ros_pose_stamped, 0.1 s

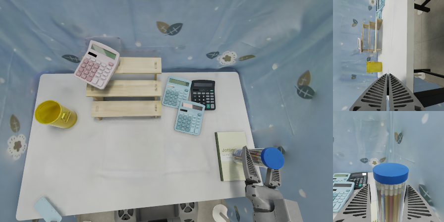R 361 -381 147, 92 -29 -26, -30 -95 0, 93. L 175 358 58, 95 -11 -29, -30 -2 -96, 2. Camera 393 -4 663, 27 -9 -96, -7 -99 8
right_pose: {position: {x: 0.3614, y: -0.3811, z: 0.1466}, orientation: {x: 0.784, y: -0.122, z: 0.602, w: 0.091}}
right_gripper: {position: 0.0934}
left_pose: {position: {x: 0.1750, y: 0.3580, z: 0.0575}, orientation: {x: -0.549, y: 0.587, z: -0.454, w: 0.384}}
left_gripper: {position: 0.0016}

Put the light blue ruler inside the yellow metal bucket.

right_pose: {position: {x: 0.3608, y: -0.3821, z: 0.1464}, orientation: {x: 0.783, y: -0.122, z: 0.603, w: 0.092}}
right_gripper: {position: 0.0956}
left_pose: {position: {x: 0.2071, y: 0.3600, z: 0.0752}, orientation: {x: -0.586, y: 0.545, z: -0.472, w: 0.370}}
left_gripper: {position: 0.0000}
